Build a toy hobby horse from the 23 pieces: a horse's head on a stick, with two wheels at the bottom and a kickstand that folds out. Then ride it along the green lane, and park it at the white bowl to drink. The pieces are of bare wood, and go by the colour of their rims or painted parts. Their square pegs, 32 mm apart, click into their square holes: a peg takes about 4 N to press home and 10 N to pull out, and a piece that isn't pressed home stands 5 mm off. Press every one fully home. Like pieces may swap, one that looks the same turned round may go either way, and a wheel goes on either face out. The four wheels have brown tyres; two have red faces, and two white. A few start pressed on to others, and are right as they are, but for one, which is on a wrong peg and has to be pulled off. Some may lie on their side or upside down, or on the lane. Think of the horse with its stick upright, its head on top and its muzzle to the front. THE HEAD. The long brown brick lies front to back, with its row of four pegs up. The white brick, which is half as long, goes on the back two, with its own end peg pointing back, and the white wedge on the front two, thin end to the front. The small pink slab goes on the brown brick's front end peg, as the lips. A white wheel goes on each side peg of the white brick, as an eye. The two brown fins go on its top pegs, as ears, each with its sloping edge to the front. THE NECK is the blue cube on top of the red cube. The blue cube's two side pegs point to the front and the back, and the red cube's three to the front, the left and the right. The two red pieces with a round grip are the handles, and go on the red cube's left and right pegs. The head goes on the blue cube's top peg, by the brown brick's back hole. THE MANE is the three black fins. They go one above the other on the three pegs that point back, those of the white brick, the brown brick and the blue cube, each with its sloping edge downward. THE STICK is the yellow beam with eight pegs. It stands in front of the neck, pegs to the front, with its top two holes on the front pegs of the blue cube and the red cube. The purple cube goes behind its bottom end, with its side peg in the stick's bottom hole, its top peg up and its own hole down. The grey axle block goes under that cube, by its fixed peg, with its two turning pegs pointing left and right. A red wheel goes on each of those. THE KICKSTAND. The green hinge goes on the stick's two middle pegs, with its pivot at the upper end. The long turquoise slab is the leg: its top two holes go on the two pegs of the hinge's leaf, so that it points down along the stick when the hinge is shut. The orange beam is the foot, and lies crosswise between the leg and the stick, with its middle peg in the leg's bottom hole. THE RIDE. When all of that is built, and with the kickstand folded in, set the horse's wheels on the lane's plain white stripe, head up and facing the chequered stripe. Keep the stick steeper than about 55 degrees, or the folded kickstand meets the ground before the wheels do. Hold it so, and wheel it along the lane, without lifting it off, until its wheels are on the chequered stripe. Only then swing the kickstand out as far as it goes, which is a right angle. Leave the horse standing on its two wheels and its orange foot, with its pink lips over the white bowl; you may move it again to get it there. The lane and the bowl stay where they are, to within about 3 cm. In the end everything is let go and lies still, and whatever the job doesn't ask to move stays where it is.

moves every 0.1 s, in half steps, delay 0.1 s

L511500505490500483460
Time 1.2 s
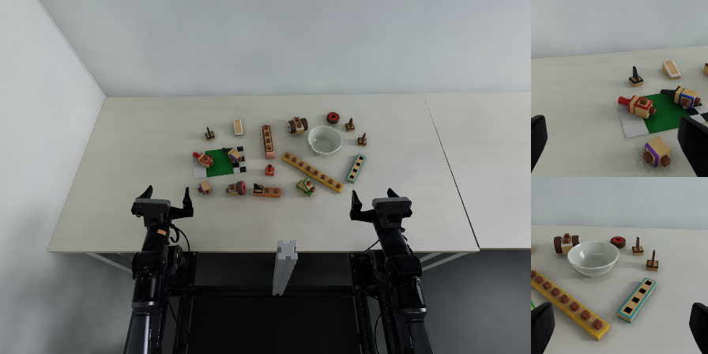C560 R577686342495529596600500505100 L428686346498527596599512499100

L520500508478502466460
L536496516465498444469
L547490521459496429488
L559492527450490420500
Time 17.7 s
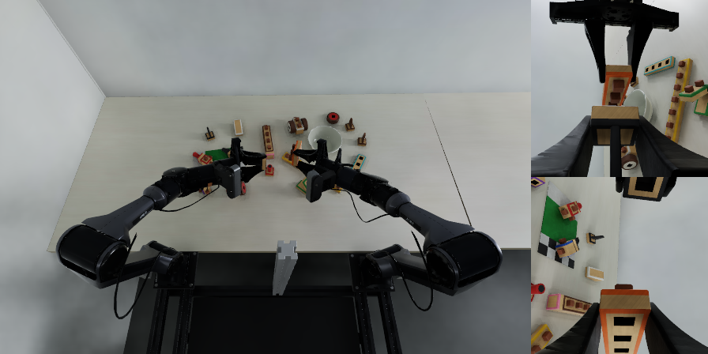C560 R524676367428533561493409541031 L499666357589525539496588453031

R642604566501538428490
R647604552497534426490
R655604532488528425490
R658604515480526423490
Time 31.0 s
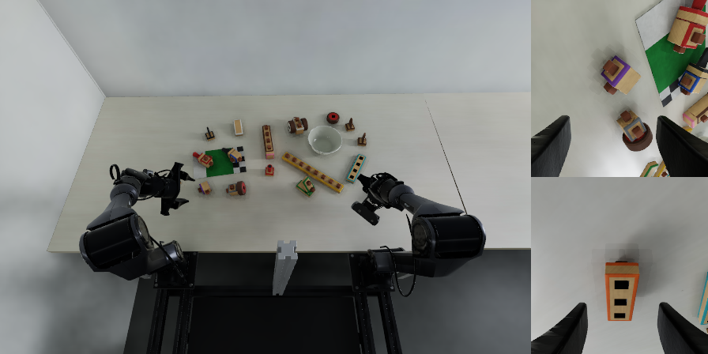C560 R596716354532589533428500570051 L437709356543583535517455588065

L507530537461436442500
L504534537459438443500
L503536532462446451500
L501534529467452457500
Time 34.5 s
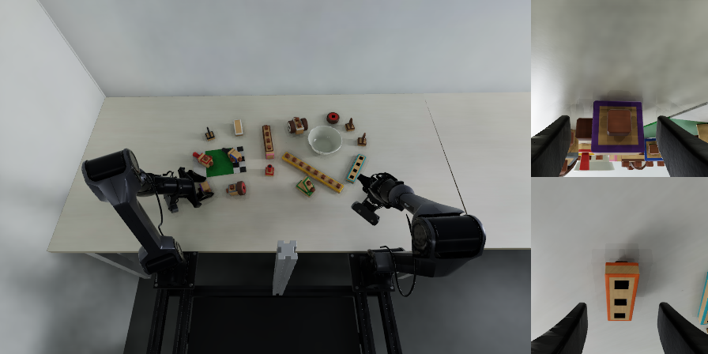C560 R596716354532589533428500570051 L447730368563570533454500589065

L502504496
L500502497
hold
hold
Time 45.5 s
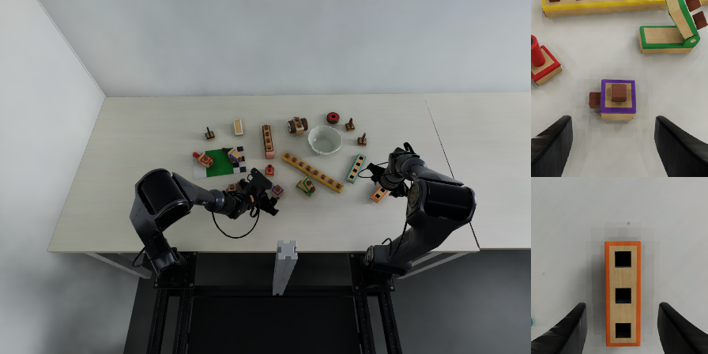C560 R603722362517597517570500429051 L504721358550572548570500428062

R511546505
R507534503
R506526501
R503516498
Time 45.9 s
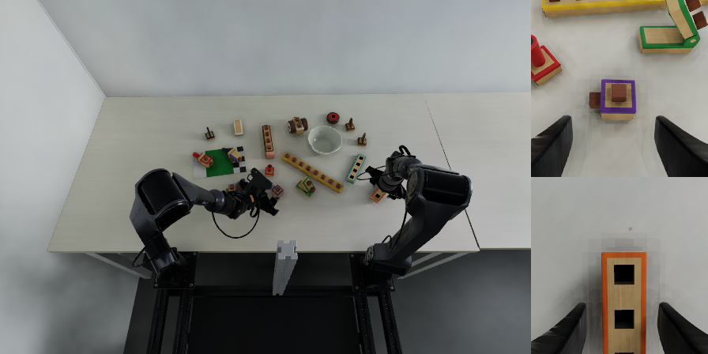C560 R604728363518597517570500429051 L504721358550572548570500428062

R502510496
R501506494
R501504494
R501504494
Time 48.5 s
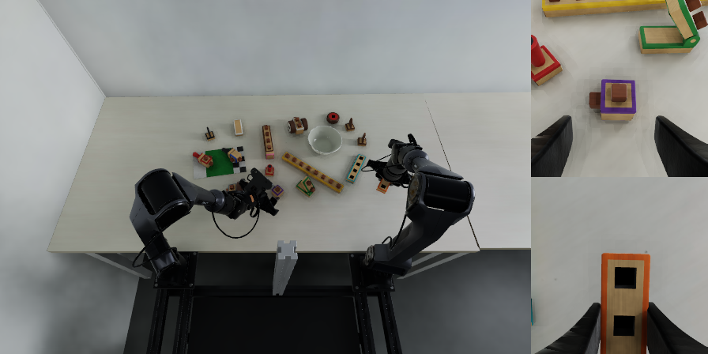C560 R605717369516597518588494453031 L504721358550572548570500428062

R473482566490410493490
R471482567491408491490
R469480566491408491490
R466482566493408493490
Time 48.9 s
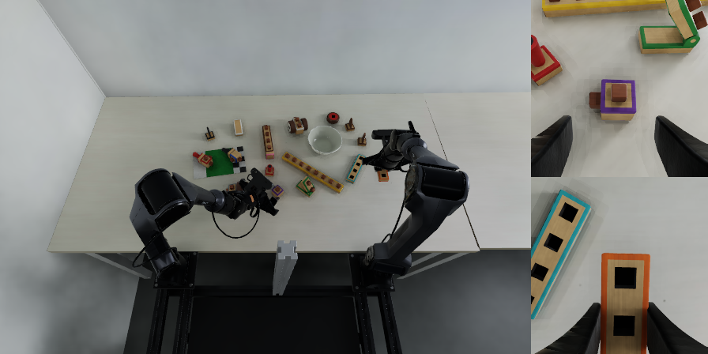C560 R602715381510598519599488509031 L504721358550572548570500428062

R465484564494408495490
R462494564494408495490
R459500563494406495490
R457512557495410496490
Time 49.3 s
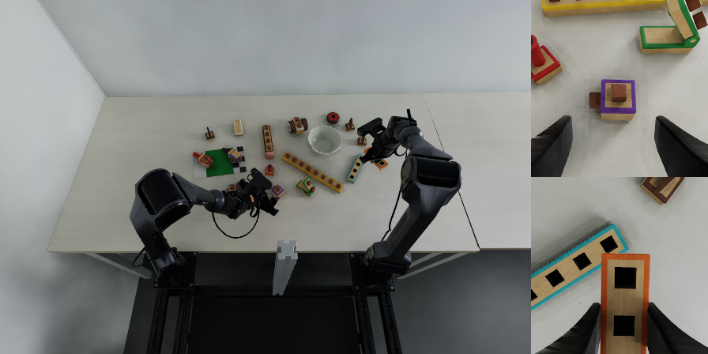C560 R598714390505598519584486552031 L504721358550572548570500428062

R458520555496414498490
R466530539497438500490
R474536526498460501490
R480530514500482503490
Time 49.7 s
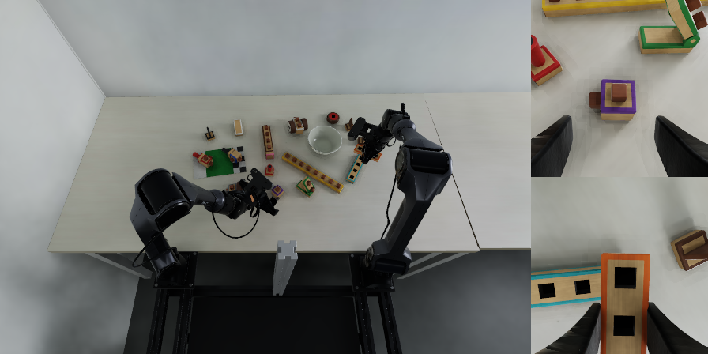C560 R593721397498599516552488585031 L504721358550572548570500428062

R486520515502492503490
R488506514
R490500510
R489498508
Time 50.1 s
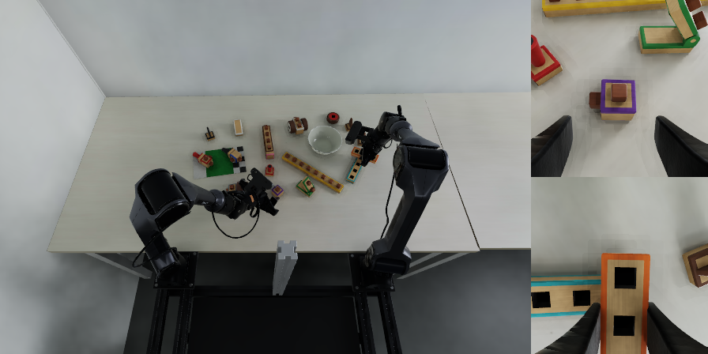C560 R593723398497599516549487586031 L504721358550572548570500428062

R489498508
R490496507
R490496507
R492496506
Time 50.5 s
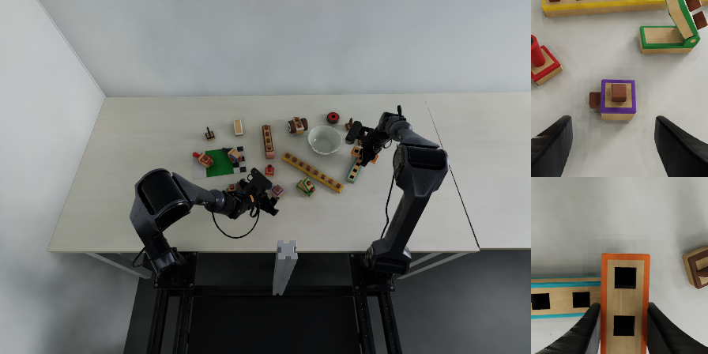C560 R593724398497599516549488586031 L504721358550572548570500428062

R495496506
R496496505
R500498503
hold
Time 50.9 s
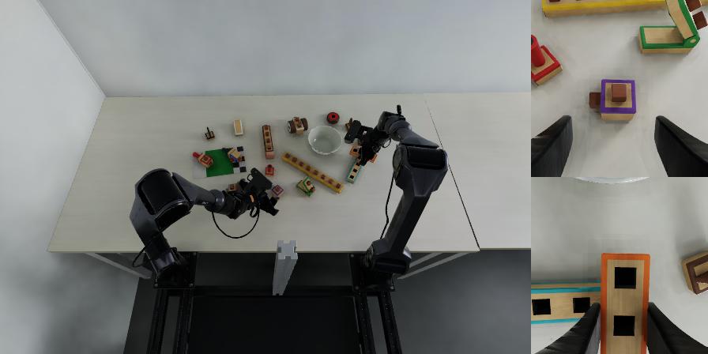C560 R592723399496598517549487586031 L504721358550572548570500428062

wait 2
R504504499
R510510500
R507514500
R504514502500498500490
R503510500
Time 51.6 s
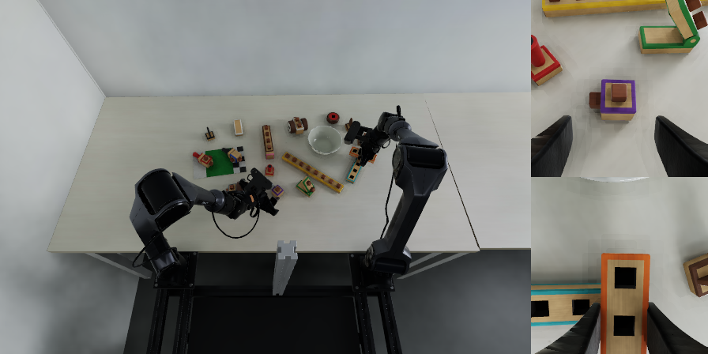C560 R592725399496599516548488587031 L504721358550572548570500428062

R503510498
R504506499
R503506498
R500504497500502497490
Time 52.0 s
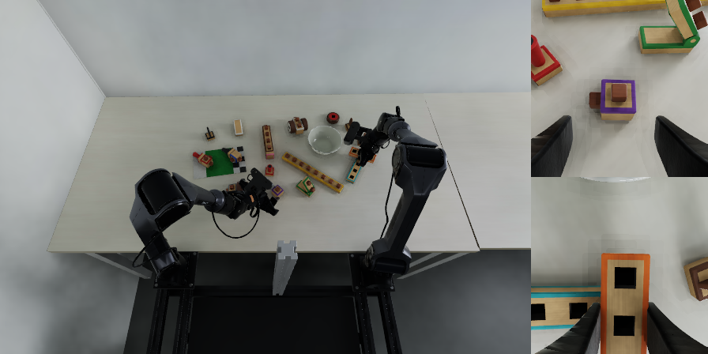C560 R592726399495598517547487587031 L504721358550572548570500428062

R499502496
R495504493
R494506492
R493510490
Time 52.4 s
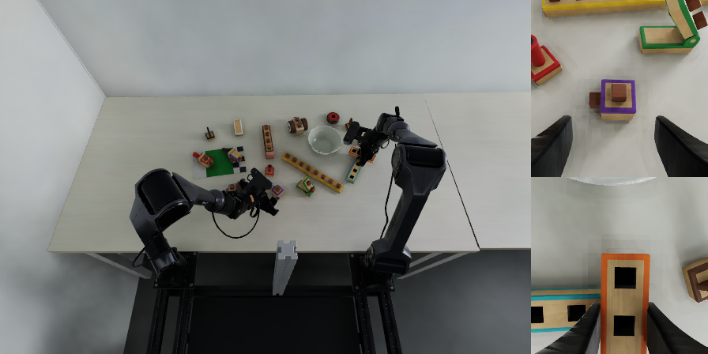C560 R591726399496598518548486587031 L504721358550572548570500428062

R492512489497502500490
R492512489
R494512487
R494512487
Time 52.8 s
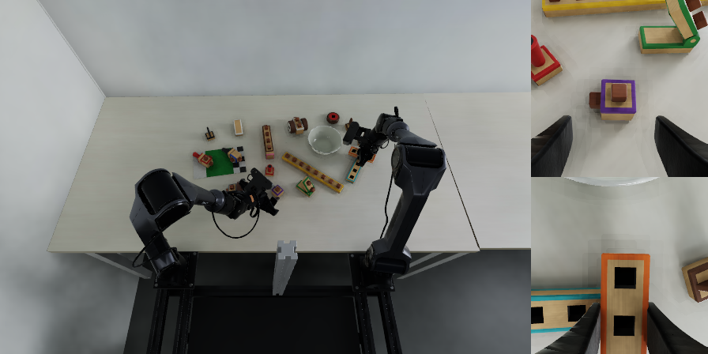C560 R591726399496598518548486587031 L504721358550572548570500428062

R494512487
R494512487
R494512487
R495510489
R495510489
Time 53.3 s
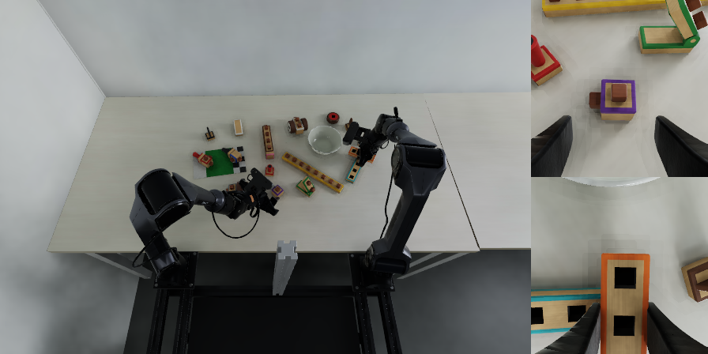C560 R591726399497598519548485586031 L504721358550572548570500428062

R495510489
R495510489
R491508484
R487508478
R488508479
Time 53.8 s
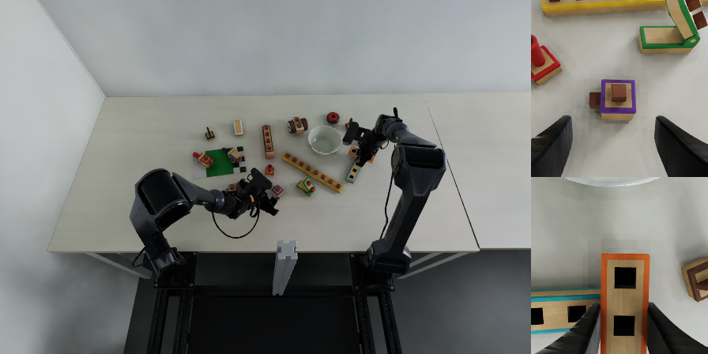C560 R591726399497598520548484586031 L504721358550572548570500428062

R490508483
R495508486
R497506490
R500502493
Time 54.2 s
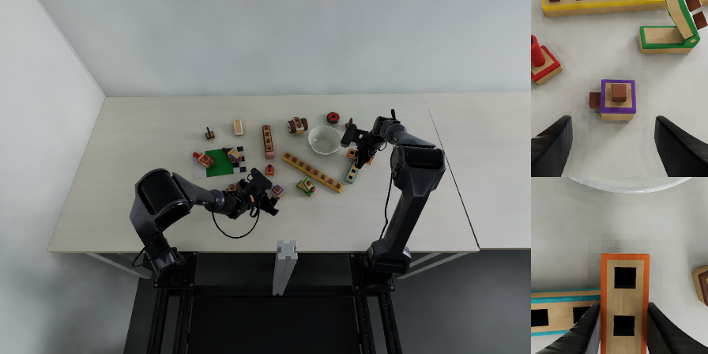C560 R589726398497598519548485586031 L504721358550572548570500428062

R501502492
R501502494
R501502494
R501502494
R501502494
R498502494
R498502494
R502492499500498503490
R507482503
R503476505
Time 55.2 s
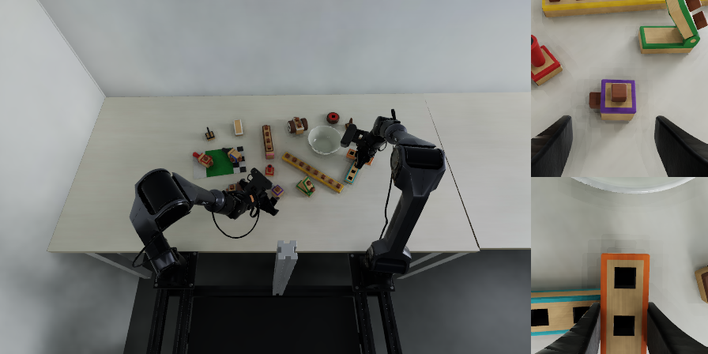C560 R589726396496599516548488587031 L504721358550572548570500428062

R503470510
R512470521506498498490
R522470531510498497490
R525472536513498498490
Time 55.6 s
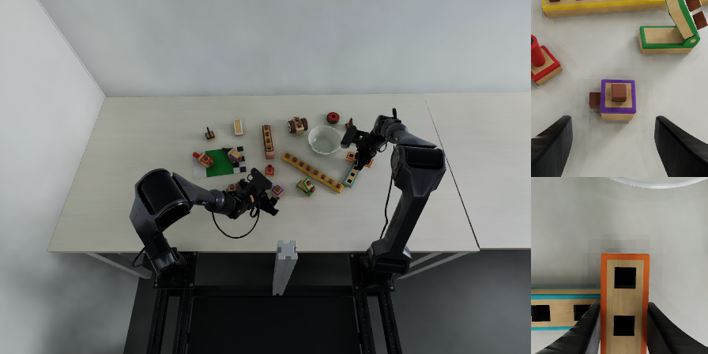C560 R588725395494599512548492587031 L504721358550572548570500428062

R525480536513500498490
R519484531512500496490
R514484527510500497490
R514484527510500497490
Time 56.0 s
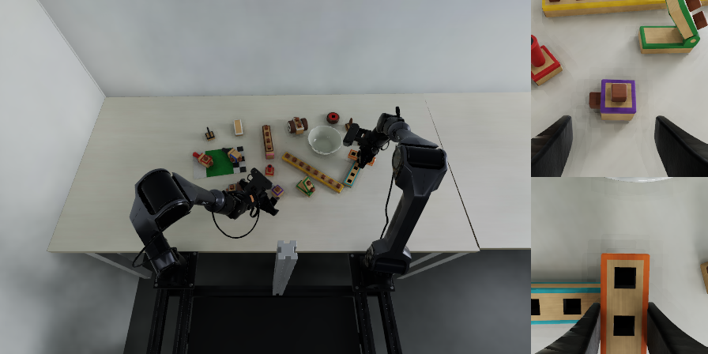C560 R590725396494599513548491587031 L504721358550572548570500428062

R514484527512500496490
R514482527512500496490
R511484522510498497490
R508488519508498497490
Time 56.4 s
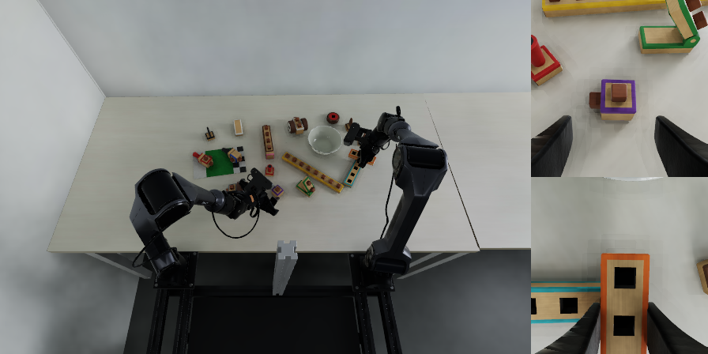C560 R591724397494599514548490587031 L504721358550572548570500428062

R505490514506500498490
R502494506
R501496502
hold
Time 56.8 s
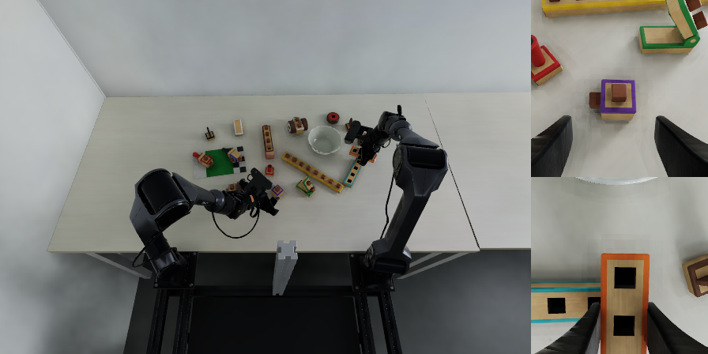C560 R591724399495598517548488587031 L504721358550572548570500428062

hold
hold
hold
hold
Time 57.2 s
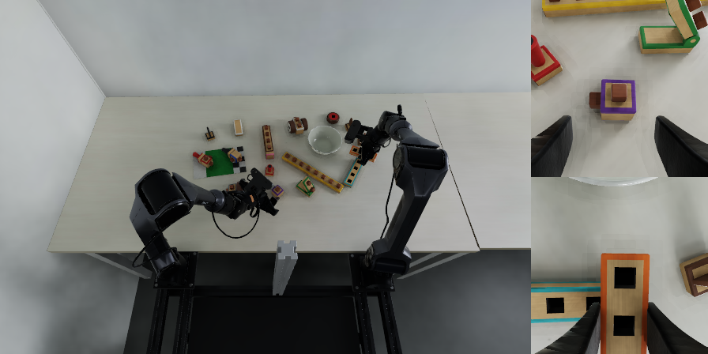C560 R591723399495598517548487587031 L504721358550572548570500428062

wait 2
R508502504496502501490
R515502514491506501490
R513506511491506501490
R506512501494504502490
R501514494
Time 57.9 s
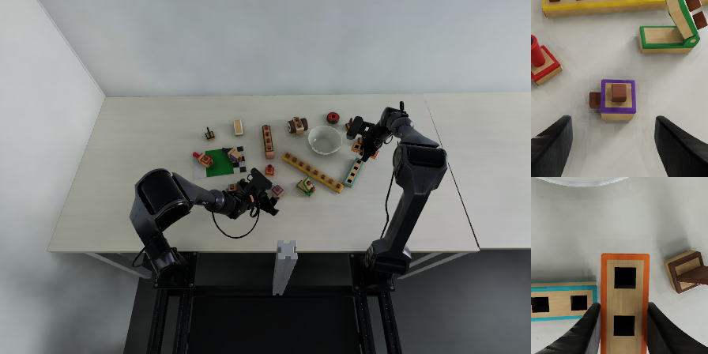C560 R593722401495598517550488586031 L504721358550572548570500428062

R498514494
R498512494
R498512494
R498514494
R499510496
R499506496
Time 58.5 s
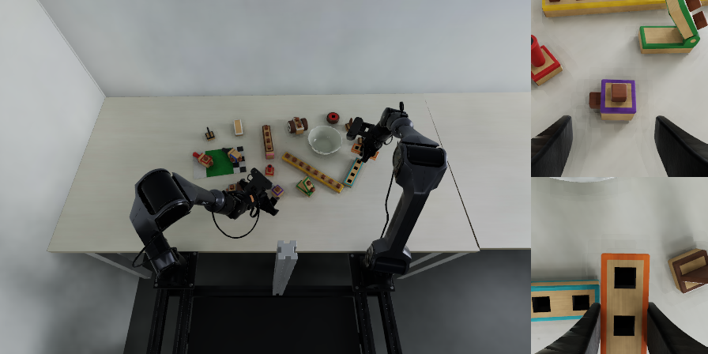C560 R593724401495599515550489586031 L504721358550572548570500428062

R499502496
R499500498
hold
R504504502500498497490
R508506504502496496490
R503510505
R498512504
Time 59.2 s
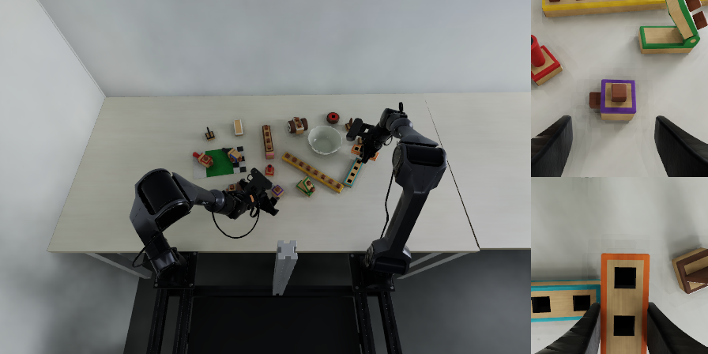C560 R594724401495599515550490586031 L504721358550572548570500428062

R496510505
R498510504
R495506503
R495506503
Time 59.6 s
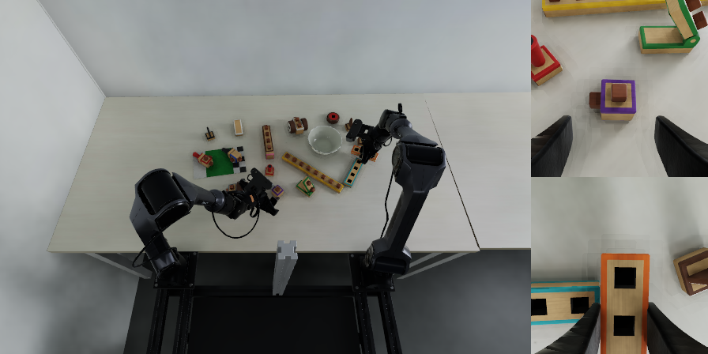C560 R594726401496599515550489586031 L504721358550572548570500428062

R492502503
R490500503
R486502500
R486504500
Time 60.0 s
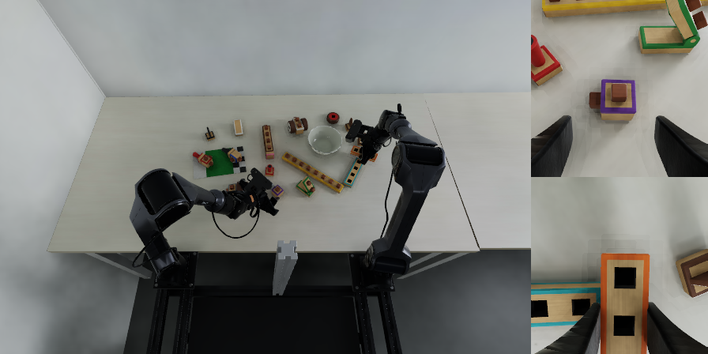C560 R593726401496599515549490586031 L504721358550572548570500428062

R486504500
R484504502
R488502504
R492498506
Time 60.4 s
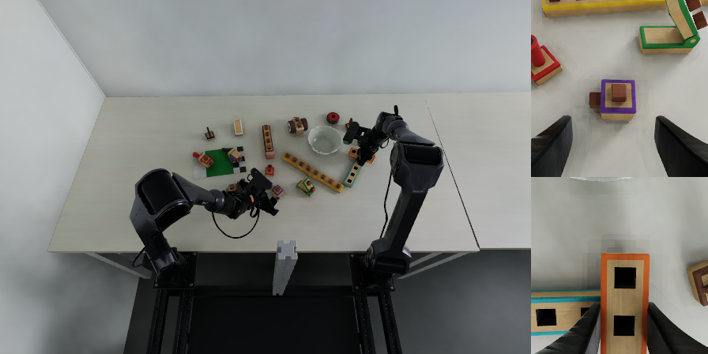C560 R591728400496599514549490587031 L504721358550572548570500428062

R495496503
R495496503
R495498503
R495498503
R498498504
hold
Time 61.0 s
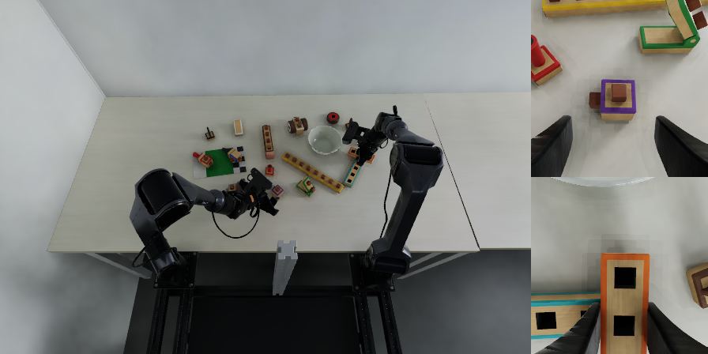C560 R591728400496599515549489587031 L504721358550572548570500428062

hold
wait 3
R505500497499500506490
R508502494497502510490
R511504495495500513490
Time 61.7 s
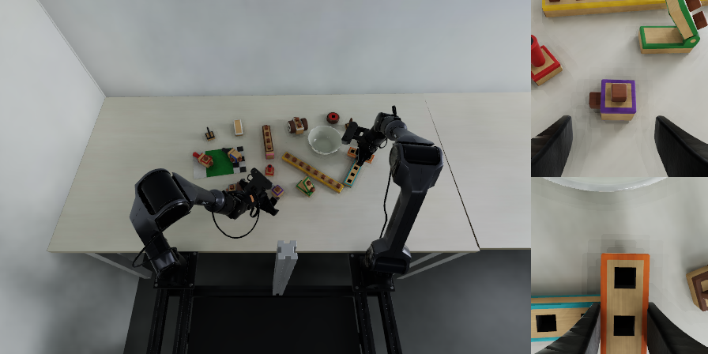C560 R591728400495599515549489587031 L504721358550572548570500428062

R508504497494500516490
R504506499492500520490
R503510498492500523490
R501518494492500523490
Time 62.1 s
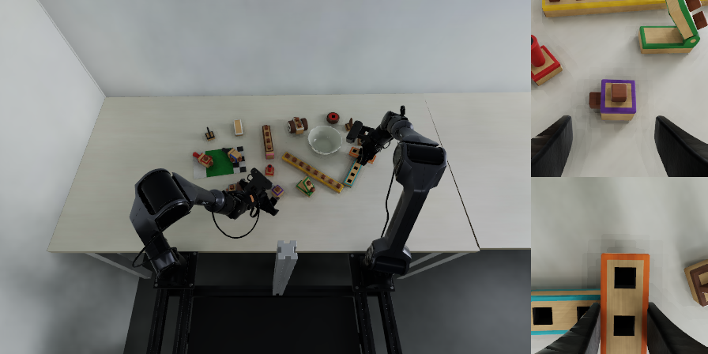C560 R592728400486598513550495586031 L504721358550572548570500428062

R501524492491498521490
R501530487491498519490
R499538481493498517490
R497534482488498511490
